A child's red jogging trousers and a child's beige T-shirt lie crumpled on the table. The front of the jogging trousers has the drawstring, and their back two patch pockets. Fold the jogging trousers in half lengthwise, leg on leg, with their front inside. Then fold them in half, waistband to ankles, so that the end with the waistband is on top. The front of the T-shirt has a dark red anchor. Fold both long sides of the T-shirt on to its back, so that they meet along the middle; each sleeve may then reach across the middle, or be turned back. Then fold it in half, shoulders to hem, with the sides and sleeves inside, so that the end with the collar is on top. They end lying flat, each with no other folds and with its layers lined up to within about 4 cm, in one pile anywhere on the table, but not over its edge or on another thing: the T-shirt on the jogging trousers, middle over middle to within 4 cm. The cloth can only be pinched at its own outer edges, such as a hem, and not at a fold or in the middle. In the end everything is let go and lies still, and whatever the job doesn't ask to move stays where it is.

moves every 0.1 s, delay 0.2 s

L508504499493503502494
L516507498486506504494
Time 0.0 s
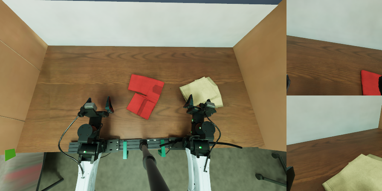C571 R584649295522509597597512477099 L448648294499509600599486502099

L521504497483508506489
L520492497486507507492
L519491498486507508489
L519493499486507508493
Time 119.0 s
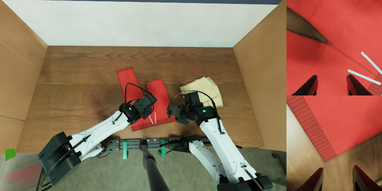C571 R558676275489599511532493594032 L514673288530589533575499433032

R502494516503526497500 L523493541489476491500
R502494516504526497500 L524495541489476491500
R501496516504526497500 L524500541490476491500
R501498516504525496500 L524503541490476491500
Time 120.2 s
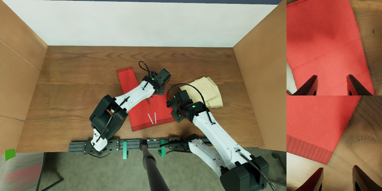C571 R561681278507599508581490557032 L534680317527594523596474492032

R499503510503516497500 L514508529493484494500
R499504509503515497500 L516507530494484494500
R499501510503511498500 L509505522495488496500
R498500510504509499500 L507504519496490496500
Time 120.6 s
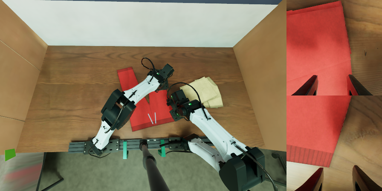C571 R562684278512599504589488544032 L540684325528594521595470509032

R498500510504508499500 L506502519497491497500
R498500510504508498500 L506503520497491497500
R498500509503507498500 L504505518497492497500
R498500509503505498500 L503505517497493497500
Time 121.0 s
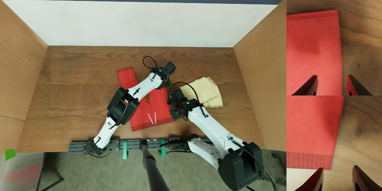C571 R562685278513599503593487535032 L543686329528594519593469519032

R497499510504505499500 L502503516498494498500
R497499510504504499500 L503502516498494498500
R497499510503504499500 L502502515498494498500
R497499509503503499500 L501503514498495498500
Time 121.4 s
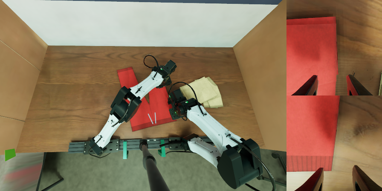C571 R562687278515599501595486529032 L545688332528594518591468525032

R497498510504502499500 L499502512499496498500
R497496510504501499500 L498501510500497499500
R497496510504500499500 L497500509
R497496510504499499500 L498500509
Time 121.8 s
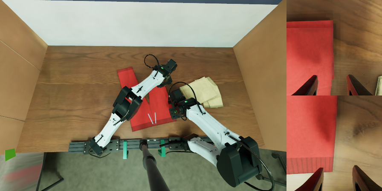C571 R562687278515599500596485525032 L546688333528594517590468529032

R497496509504499499500 L497500509
R497496508 L498500509
R498497506 L497500508
R499498503 L498500505
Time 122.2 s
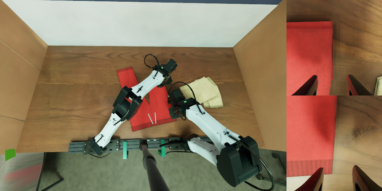C571 R562687280516599502595484526032 L547688334529594518590467530032

L499501502
L500500500
hold
hold
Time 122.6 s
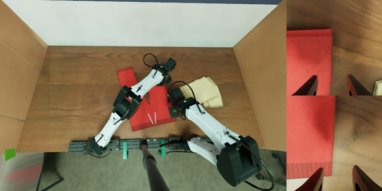C571 R562686281517599504595483525032 L546688336529594518589467531032

hold
R499509500500501501500 L500506500499501501495
R499516500 L500511501499501502495
R500522495498502500500 L500514501
R503520487495502499500 L500511500
R505520484494502498495 L500508501500502502500
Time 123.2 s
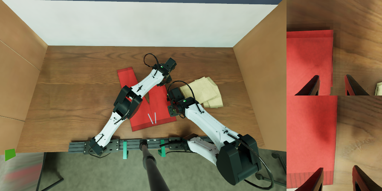C571 R560688284515599508596484524032 L546690336528594517590468531028

R504519486495502499495 L500506502
R504520486495502499500 L500507501
R505519485495501499500 L500507501500502502500
R505518485495501499500 L500507501
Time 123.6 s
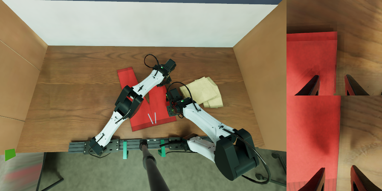C571 R560691284515599507596484523028 L546693336527595516590469531028

R505518485495501499500 L500508501
R504518485495501499500 L499508500501502502500
R504514485495501498500 L499508500500502502500
R505511484495501498500 L499507500
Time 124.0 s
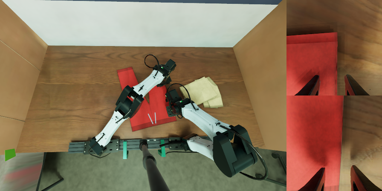C571 R560695284515599507596484522028 L546694336526595516590470531028

R505509485495501499500 L499507500
R506509486495500499500 L498507499
R506509486495500499500 L498507499
R506509486495500499500 L498507498
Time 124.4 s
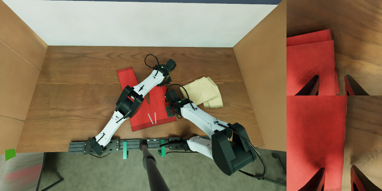C571 R560696284515599507596484521028 L547694337526595516590470530028

R505507489496500499500 L498507499
R502504493 L498507499
R501503495 L498507499
R501503495 L498506499
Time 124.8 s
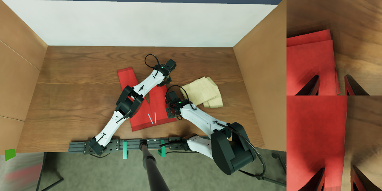C571 R561697281516599504596483522028 L547694337526595516591470529028

R501503495 L498506499
R501503495 L498506499
R501502496 L498506499
R501502496 L498505498
R501502496 L498505498
R501502496 L498505498
R501502496 L498505498
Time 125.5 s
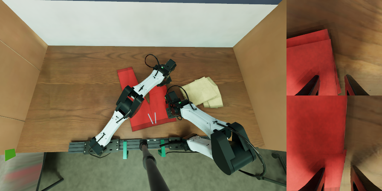C571 R561697281517599504596483522028 L547694337526595516591470529028

R501502496 L498505498
R501502496 L498505498
R501502496 L498505498
R501502496 L498505498
R501502496 L498505498
R501502496499500500472 L498505498499500501473
R501502496499500500472 L498504498499500501473
R501502497498500500488 L499504497499500501488
R500501498499500500488 L499502498499500501489
R500501498499500500488 L500502497499500501489
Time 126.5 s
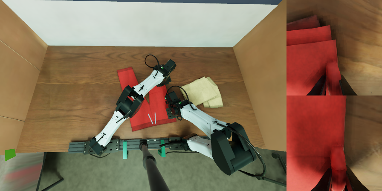C571 R561697281517599504596483522012 L546695337526595517591470529013

L500501498
L500501498
hold
hold
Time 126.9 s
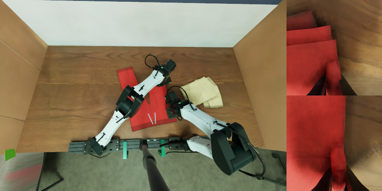C571 R561697281517599504596483522012 L546695337525595517591471529013

hold
hold
hold
R497479499500500498490 L498481499501500494490
R494458498500500496490 L495461498503500489490
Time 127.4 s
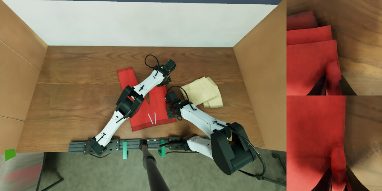C571 R561697281517599504596483522012 L546695337525595517591471529012

R484440507506500496490 L487444494503501485490
R473429521514500497490 L481426498506501481490
R479448522515502498490 L487428505507500483490
R487469522514504500490 L500429509509501485490
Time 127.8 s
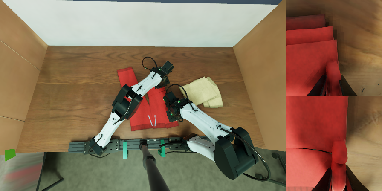C571 R560688274523597493594480526012 L542695333529594515590468529012

R482464515512504498490 L499419507512502481490
R483466514510502499490 L501425504511503482490
R485473519512502501490 L502427507510502485490
R481467513510502498490 L495416509512502481490
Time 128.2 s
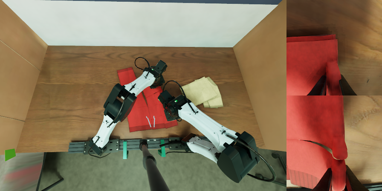C571 R555679274526597497594476525012 L536691332534593515587462531012

R483469511509501498490 L498424506511502483490
R484475516511502501490 L500428507511502485490
R477471511511503499490 L491423506513502481490
R462460506510501496490 L476419499514503477490
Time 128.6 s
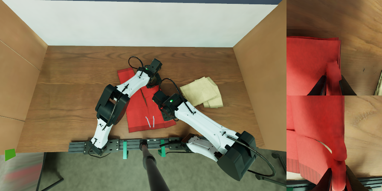C571 R551673274528596498593473525012 L532684331540590516584456532012

R465465510511501499490 L478422501513503480490
R479477513511504502490 L492426506513503484490
R479479509510504500490 L494434502513504484490
R468476505509502498490 L483439497513504482490
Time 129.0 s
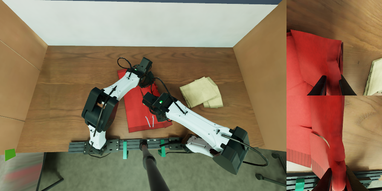C571 R542667273532595500591469526012 L523677331549585520578447532012

R458475504510501499490 L472435497513503480490
R456478503511503501490 L468434498515503479490
R455482502511503502490 L470437496516504479490
R456485501510503502490 L471444494515505480490
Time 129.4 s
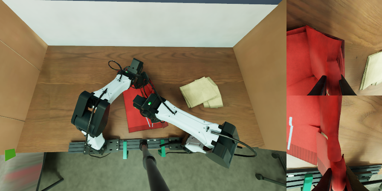C571 R534663272538592501589463526012 L515675329557579522572439531012

R455490500510503502490 L470451494515505480490
R455494500510503504490 L471456494516505480490
R458496499510503504490 L474458493516506481490
R469494501509503505490 L485456495515506485490
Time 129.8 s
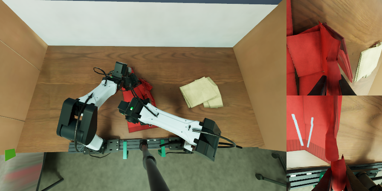C571 R521663269541591505588459524012 L502673326568569526562428530012

R473495502508503505490 L491454498515506487490
R475495503507502505490 L495453501517506487490
R474497503507501504490 L494455502517505488490
R476497503506501504490 L495457501515505489490
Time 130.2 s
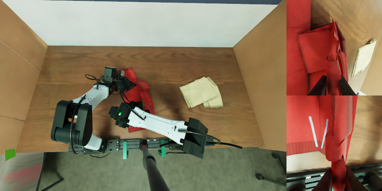C571 R513665268542591507588458521012 L494675323574561527554421529012

R479495504506501504490 L496456502515505490490
R480493504506500505490 L498456503515504491490
R481492504506500505490 L498457503515504492490
R482492504505500505490 L498458503514504492490
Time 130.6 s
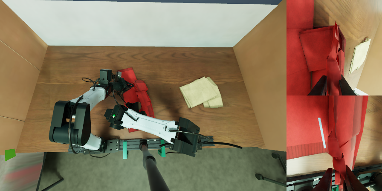C571 R509668267543590508588456520012 L490675322578556529549417527012

R482493504505500505490 L498458505515504492490
R483493504505500504490 L499458505515504493490
R485491504505500504490 L501459505514504494490
R487490504505500505490 L502459505513504494490
